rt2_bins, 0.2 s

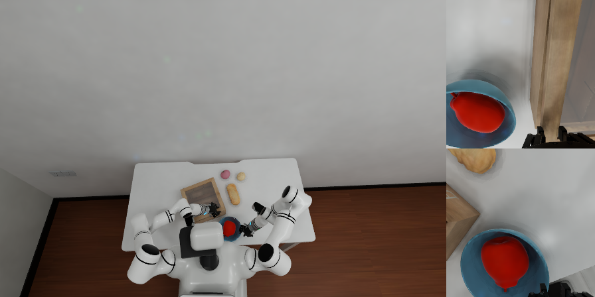R 186 -181 105, -6 31 -95, -48 -84 -24, 23. L 325 -36 117, 23 -51 -83, 94 33 5, 24. Camera -99 -24 1523, 52 -3 -85, -2 -100 2

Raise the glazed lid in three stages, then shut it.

0 128 128 128 128 128 128 160 127 131 139 116 124 128 255
